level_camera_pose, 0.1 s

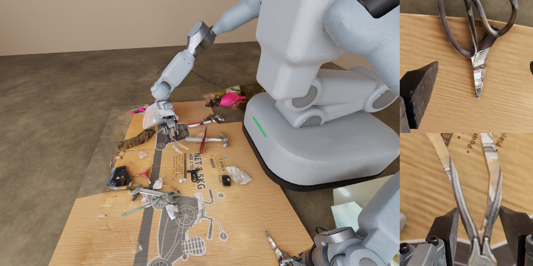R -161 751 793, 17 93 -32, -88 -1 -48, 36. L 296 715 178, -4 97 26, -95 4 -31, 76. Camera 796, 0 66 75, 100 0 0
R460688448517593468412499452036 L574679294496597526405504469076

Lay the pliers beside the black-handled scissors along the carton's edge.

R466679443514593465411496454019 L567671308491596526405499469072
